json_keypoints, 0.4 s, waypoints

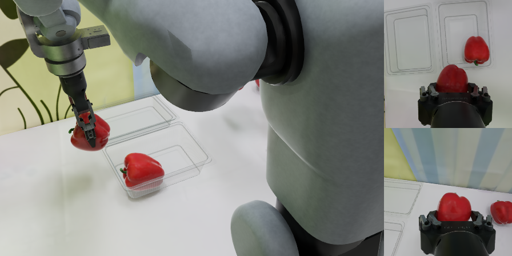R 494 -107 157, 63 10 -77, 16 -99 0, 76. L 432 281 128, -1 -9 -100, -100 4 0, 68. Camera -358 402 761, 71 -33 -63, -42 -91 0
{"right": {"points": [418.6, -118.8, 249.8, 486.8, -59.5, 157.3, 501.8, -154.7, 157.5]}, "left": {"points": [432.5, 291.6, 247.3, 387.5, 282.6, 127.8, 475.9, 279.1, 127.6]}}

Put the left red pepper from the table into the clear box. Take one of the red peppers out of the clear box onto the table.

{"right": {"points": [418.6, -118.6, 249.8, 490.0, -79.3, 157.3, 498.7, -134.9, 157.5]}, "left": {"points": [430.3, 326.5, 253.7, 407.7, 311.7, 134.3, 455.6, 320.6, 134.0]}}
